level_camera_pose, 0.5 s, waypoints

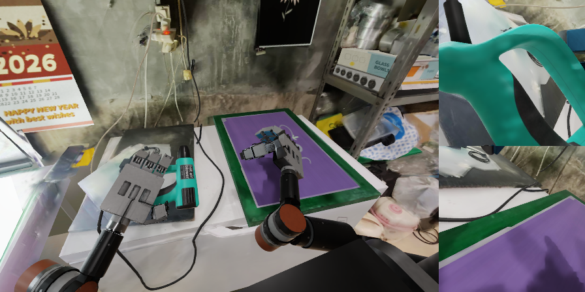R 122 424 523, -70 64 31, -61 -31 -73, 119, tips -101 -40 148, -149 -180 139, -120 -198 136, -92 -217 133. L -189 468 384, -30 80 51, -20 -58 79, 89, tips -103 33 148, -136 173 142, -93 165 143, -48 151 132. Base. Head -20 38. Camera 576, 1 61 80, 100 -1 0
R531606381430564531439469427119t500500500i500500500m500500500r500500500 L453617346470580551480442579089t500500500i500500500m500500500r500500500 B500500500 E500500

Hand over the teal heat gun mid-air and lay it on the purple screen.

R526605376423556530445466423120 L454614345463572558485434573038t499492501i504494501m504493499r505491495
